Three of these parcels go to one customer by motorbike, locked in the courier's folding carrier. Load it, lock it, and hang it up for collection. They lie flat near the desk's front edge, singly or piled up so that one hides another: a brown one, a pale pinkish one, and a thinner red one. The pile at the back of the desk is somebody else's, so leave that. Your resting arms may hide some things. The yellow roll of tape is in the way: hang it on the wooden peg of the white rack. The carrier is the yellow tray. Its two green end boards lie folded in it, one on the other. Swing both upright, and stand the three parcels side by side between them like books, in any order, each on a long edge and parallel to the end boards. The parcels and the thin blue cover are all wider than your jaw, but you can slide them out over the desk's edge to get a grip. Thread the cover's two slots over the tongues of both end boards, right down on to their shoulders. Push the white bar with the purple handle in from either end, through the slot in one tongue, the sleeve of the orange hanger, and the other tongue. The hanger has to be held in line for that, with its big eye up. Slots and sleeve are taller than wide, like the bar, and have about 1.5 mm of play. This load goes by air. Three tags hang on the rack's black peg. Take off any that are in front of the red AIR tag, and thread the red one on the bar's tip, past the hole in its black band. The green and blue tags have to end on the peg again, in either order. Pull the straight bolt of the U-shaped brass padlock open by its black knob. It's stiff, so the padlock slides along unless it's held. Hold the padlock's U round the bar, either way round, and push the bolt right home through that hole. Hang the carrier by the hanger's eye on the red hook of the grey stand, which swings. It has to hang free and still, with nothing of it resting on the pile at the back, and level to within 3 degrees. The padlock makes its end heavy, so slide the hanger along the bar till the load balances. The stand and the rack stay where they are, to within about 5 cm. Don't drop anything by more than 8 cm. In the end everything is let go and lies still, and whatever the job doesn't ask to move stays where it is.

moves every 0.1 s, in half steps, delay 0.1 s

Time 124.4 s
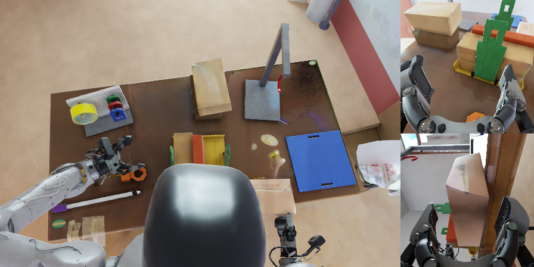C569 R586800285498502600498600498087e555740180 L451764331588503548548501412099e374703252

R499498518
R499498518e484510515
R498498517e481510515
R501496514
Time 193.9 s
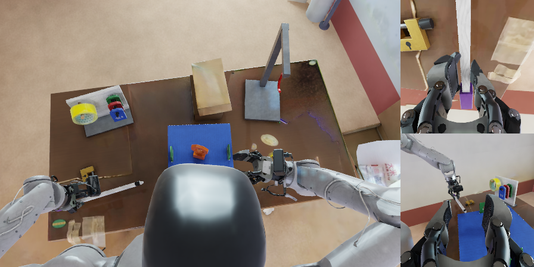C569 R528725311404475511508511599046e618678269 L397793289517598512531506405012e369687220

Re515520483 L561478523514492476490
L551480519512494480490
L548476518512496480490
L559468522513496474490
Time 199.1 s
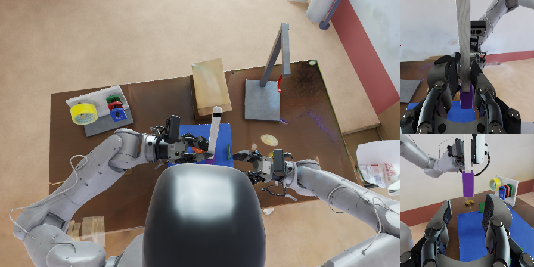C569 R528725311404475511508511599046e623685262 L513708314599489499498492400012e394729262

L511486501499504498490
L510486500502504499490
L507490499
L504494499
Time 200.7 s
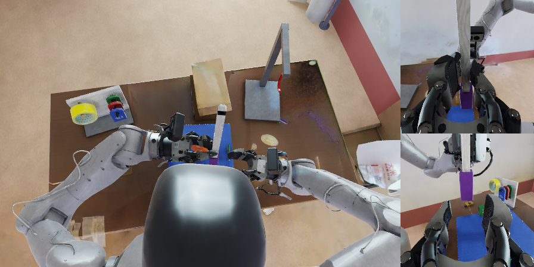C569 R523724312404475511509511599046e621685264 L515705314599488496495492400012e395728266

R476494499
R480496501
R480496503
R479494499
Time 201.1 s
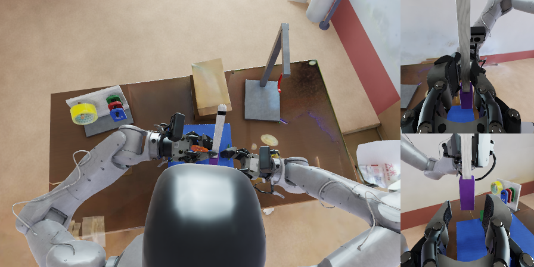C569 R518723313404475510508511599046e619685267 L515705314599488496495492400012e395728266

R482496499
R484496500
R484496500
R484496500
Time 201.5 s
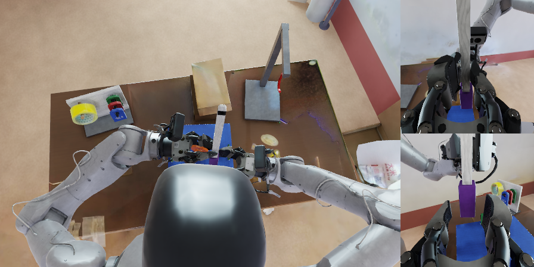C569 R514722313404475510507511599046e618685269 L515705314599488496495492400012e395728266

R487496500
R492498499
R494498499
hold
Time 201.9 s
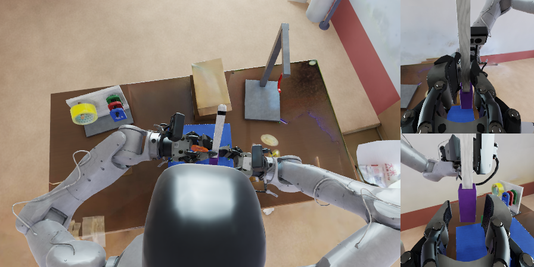C569 R513722313404475510507511599046e617685270 L515705314599488496495492400012e395728266

hold
hold
R500500500500500500460
R500500500500500500460
R500500500500500500466
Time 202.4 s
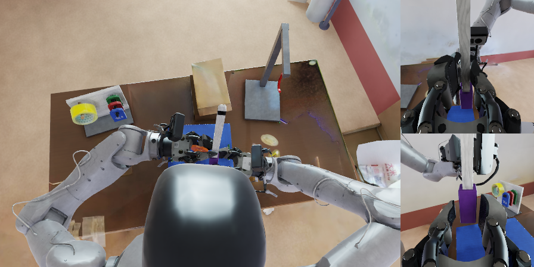C569 R513722313404475510507511599029e617685270 L515705314599488496495492400012e395728266

R500500500500500500477
R500500500500500500477
R500500500500500500477
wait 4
L500500500500502500530
L500500500500502500530
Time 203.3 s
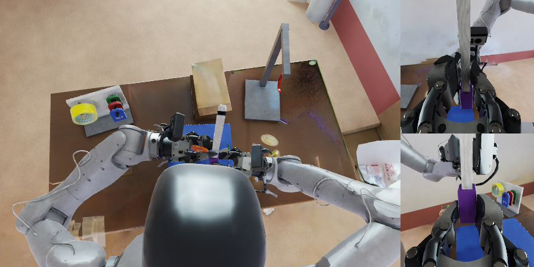C569 R513722313404475510507511599024e617685270 L515705314599488496495492400015e395728266

L500500500500500500524
L500502497500500500506
L502502496
L502502496
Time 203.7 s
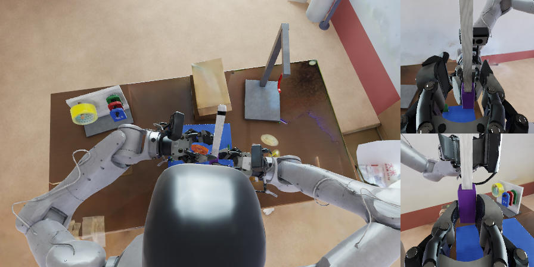C569 R513722313404475510507511599024e617685270 L515705315599488496495493400041e395727266

L502502496
L502502496
L502502496
R529508498 L473508498500502503500
R557516495 L447514501501502507500
R575520502499502498490 L433516509502500509500
R551514503 L457510506
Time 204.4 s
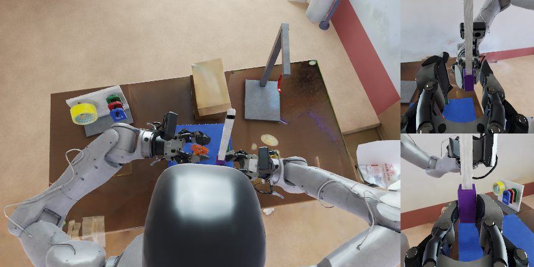C569 R519724311404475508506511599024e619685267 L508706314599490494494493400041e391724264

R550518511503504490490 L476516511503498513500
R558526512503500485490 L485522510505500522500
R570528521504502482490 L482522512507502525500
R546518517503504488490 L488512507506502513500
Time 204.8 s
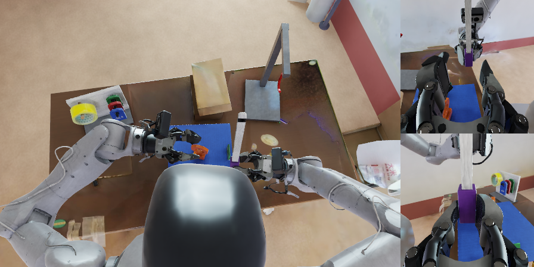C569 R530728312402482507506509599024e622684262 L503710316600502494494495400041e387719264

R545520518504502486490 L492514509506500513500
R555530518504500479490 L495522509506500521500e489466519
R565534528506502475490 L493522513507500525500e490462523
R542518518503502485490e497480502 L496514508505502516500
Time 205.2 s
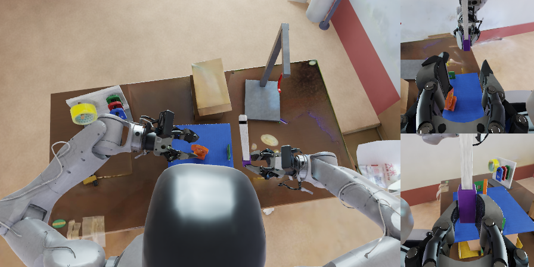C569 R540734315400495507507506600024e624683260 L501714318599515494494498400041e385715266

R542518518503502485490e495478507 L497516510504502515500
R553528519504498476490 L494528512505502522500
R564532526506500475490 L494528515507502525500
R564528526506502475490 L492532516504500525500
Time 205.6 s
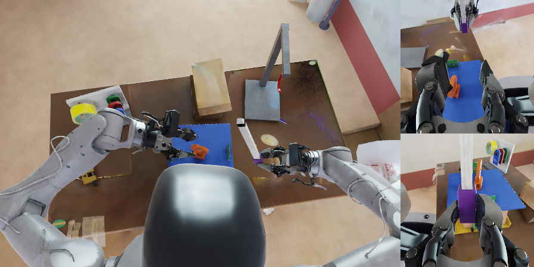C569 R550739319401509507507503600024e624679260 L500719320595530494493501400041e385711270

R565528525503502475490 L492538519504500525500
R565526525503502475490e490474513 L492542519504502525500
R567526523505502473490e485470517 L492544519503502526500
R566526522503502472490 L491550520501502527500
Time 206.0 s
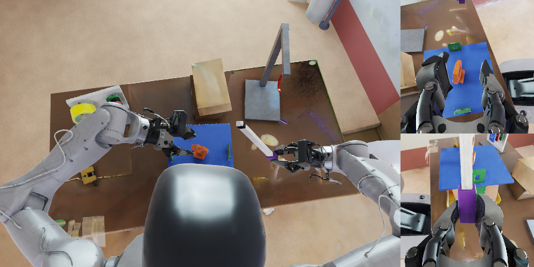C569 R563745323404526508508499600024e623676260 L498727324588547494492502400041e387709275

R566524522503502475490 L492550522501502524500
R566524522503502475490 L490550523501502524500
R567522523502504473490e485478517 L489554521500502526500
R566520522502504473490e481474521 L489552521501502524500
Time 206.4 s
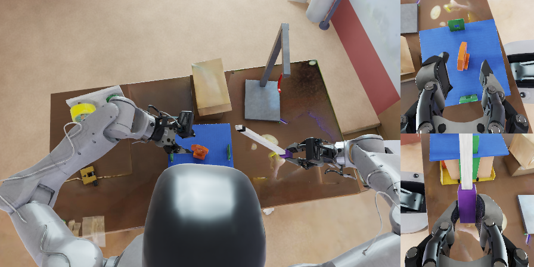C569 R576750327411544510509496600024e621673262 L496738328578563494491501400041e391708279

R566520519502502473490 L494528512501502514500
R567522521503502472490 L501506504
R565520520502502473490
R565518520502502473490e479484525 Le494486502
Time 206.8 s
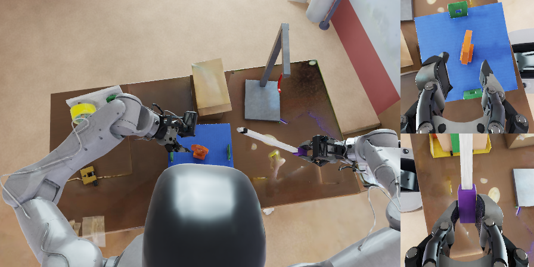C569 R589755331421560512509493599024e618669265 L495743330572569493490501401041e394708282

R567520521501502469490e474482528 Le494486502
R555516515499500473490 L496502501
R552514517499498473490
R558518518498498468490
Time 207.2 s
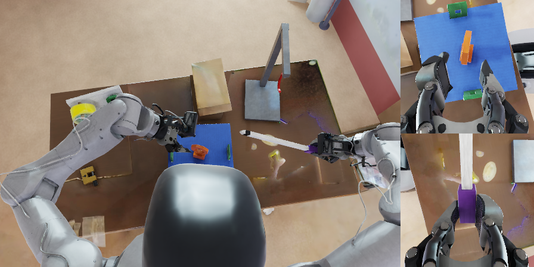C569 R600759334434574512508491599024e615667269 L495743330572569493490501401041e393706283

R540512512498498478490
R533508510497496477490e468486528
R536512510494494469490e459482535
R525506509496494475490
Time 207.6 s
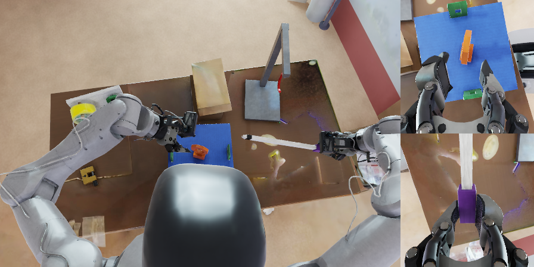C569 R609762337449586509504492600024e611665273 L495743330572569493490501401041e393706283

R517502509494492477490
R521504507491490469490 Le496488501
R502504509494492477490 Le494486502
R487502503496496488490e462482523
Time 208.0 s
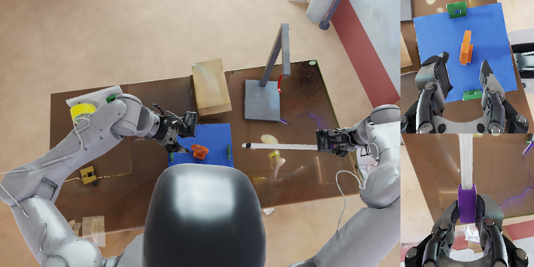C569 R613763338467594502498497600024e604662278 L495743330572569493490501401041e393705283

R484504500497496492490e463484521
R489504499498496491490
R487504500499498493490
R486502501498498494490
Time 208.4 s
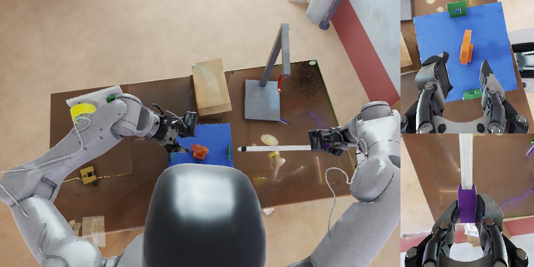C569 R610764338472596500495499600024e599659281 L495743330572569493490501401041e392704283

R488500502e473492514
R494500502e479494512
R503502498
hold
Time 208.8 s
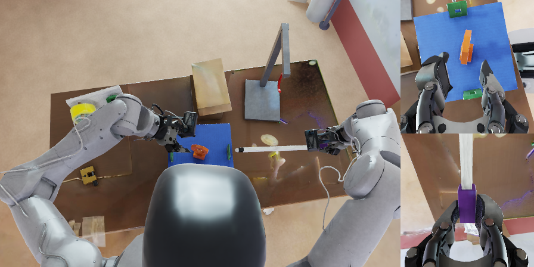C569 R608764338474597499495499600024e595658283 L495743330572569493490501401041e393705283

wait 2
R494500499 L510512500
R490500497500498497490 L522524498500502500500
R488500497 L526530495499504498500
R488498497 L522526495
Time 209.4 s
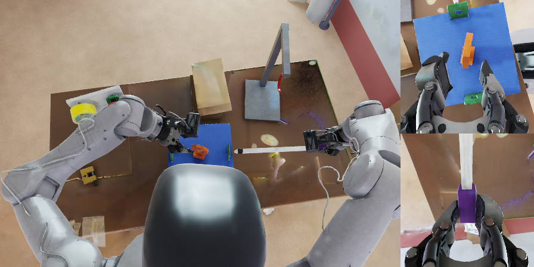C569 R607764338475597499494500600024e594657283 L498746330572569493489502401041e394706284

R490498497e481492508 L516522495498502501500
R493498501e479494509 L510514497
L509512498499502498500
L507514499
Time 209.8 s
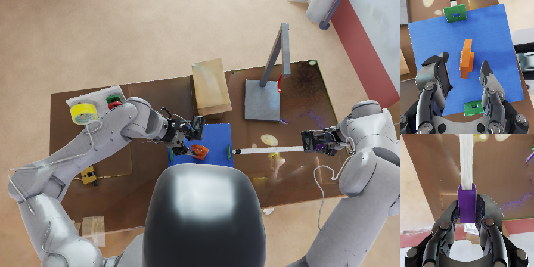C569 R606764338475597499494499600024e592656284 L501749330572569492487502401041e397708285

L509514498e505494506
L510514497498502501500e505492509
L507514499
Re485500507 L507510499
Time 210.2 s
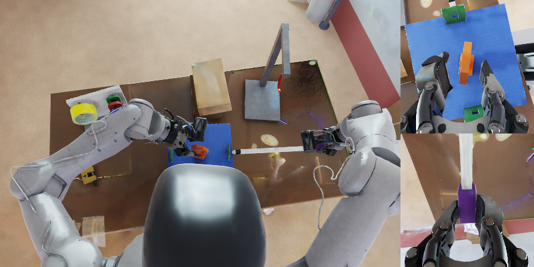C569 R606764338476597499494499600024e591656284 L502751329572569491486502401041e397707286

Re485500507 L503504500
R503502498
hold
hold
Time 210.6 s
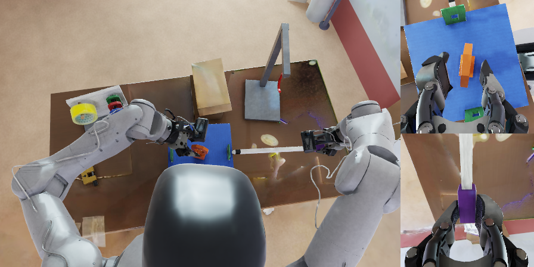C569 R606764338475597499494499600024e590656285 L503752329572569491486502401041e398708286

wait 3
L502502499500500500460
L502502499500500500460
L500502500500500500472
L500500500500500500490
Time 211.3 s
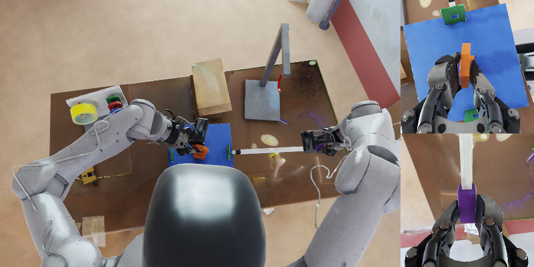C569 R606764338475597499494499600024e590656285 L503752329572569491486501401010e398708286

L500500500500500500490
L500500500500500500490
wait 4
R493500501 L493496501500496500490
R486500498 L486490501500490500490
R477498500 L472492500502482499490
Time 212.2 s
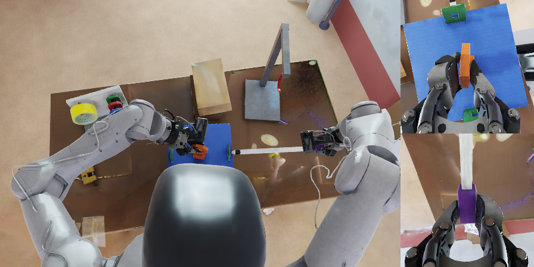C569 R605765337476597499494500600024e589656285 L502752329572569492488501401010e397708285

R473498501 L465496497502476499490
R462498500 L459500497503474500490
R453498499 L462498497503474500490
R436496497 L478500495502486499490
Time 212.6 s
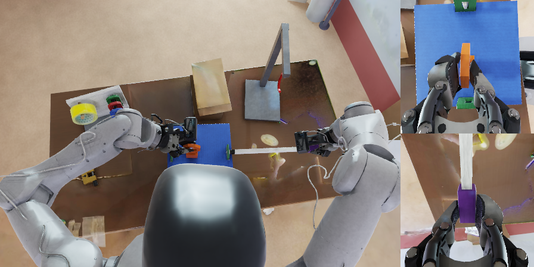C569 R600765337476597499494500600024e587653285 L495751330572569506507502400010e390706279

R429496495e452478504 L493500495
R432496495e451480506
R461498495
R468498498
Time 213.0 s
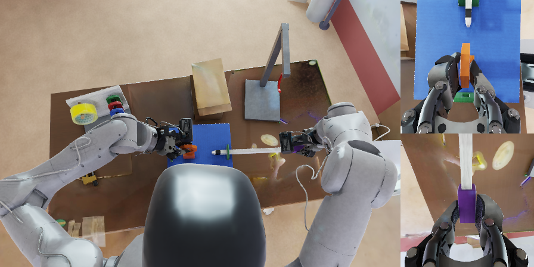C569 R587764336475597499494499600024e579649285 L493751329572569509510503401010e387706276

R466500499
R464498500
R472498500
R476498499
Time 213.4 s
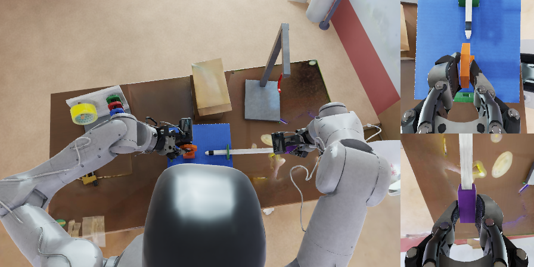C569 R581764336476597499494500600024e576648285 L493751329572569509510503401010e387706276

R479498499
R482498499
R483500501
R483500501
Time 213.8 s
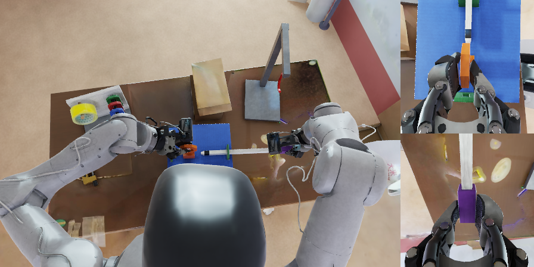C569 R578764335476597499494500600024e574647285 L493751329572569509510503401010e387706276

R484498500
R490498500
R496498501e488500502
hold
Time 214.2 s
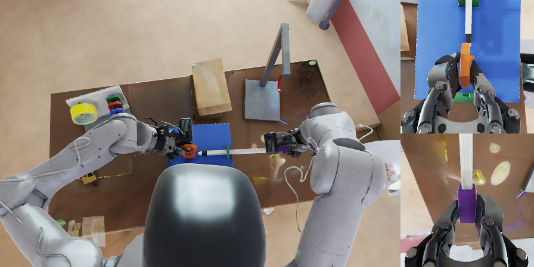C569 R576764335476597499494499600024e573647285 L493751329572569509510503401010e387706276

hold
hold
hold
R492502499
R485502497500502500490
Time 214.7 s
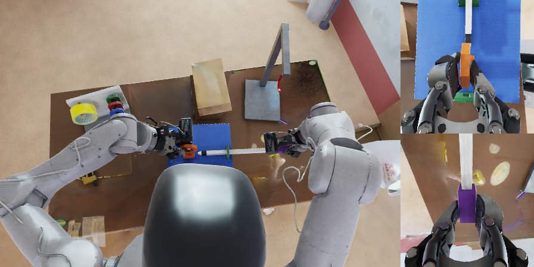C569 R576764335476597499494499600024e571647286 L493751329572569509510503401010e387706276

R478502497
R473500498
R466498499
R460498498
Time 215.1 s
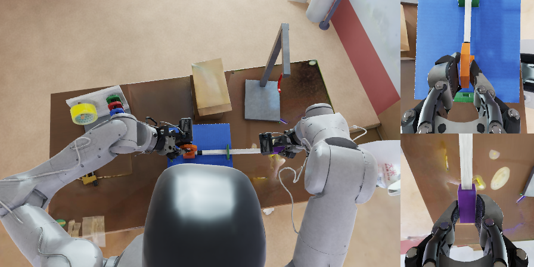C569 R571765335476597499495500600024e569646286 L493751329572569509510503401010e387706276

R443498496
R428498496
R442498498
R455498498
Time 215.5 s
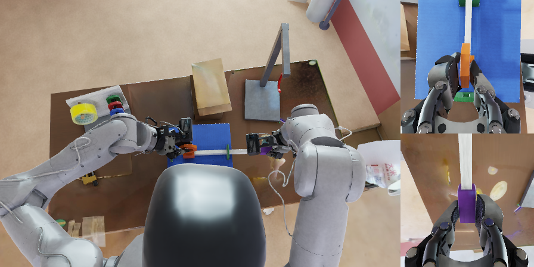C569 R560765334475597499495500600024e563645285 L493751329572569510510503401010e387706276

R455498498
R455498498
R463498499
R456500496
